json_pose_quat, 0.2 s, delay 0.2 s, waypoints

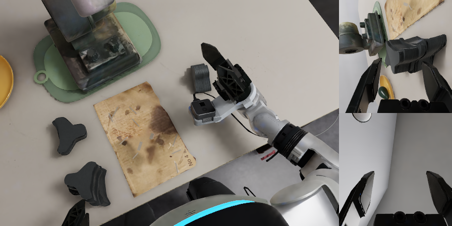R 283 -143 233, 44 46 77, -89 9 45, 69. L 139 175 94, 72 -53 -44, -37 24 -90, 53. Camera 75 24 681, 30 -12 -95, -38 -92 0
{"right": {"position": [0.283, -0.143, 0.233], "rotation": [0.657, -0.004, 0.335, 0.675], "gripper": 0.069}, "left": {"position": [0.139, 0.175, 0.094], "rotation": [0.231, -0.394, 0.751, -0.476], "gripper": 0.053}}

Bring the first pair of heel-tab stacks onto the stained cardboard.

{"right": {"position": [0.282, -0.142, 0.233], "rotation": [0.657, -0.006, 0.334, 0.676], "gripper": 0.070}, "left": {"position": [0.118, 0.189, 0.079], "rotation": [0.141, -0.566, 0.588, -0.561], "gripper": 0.054}}
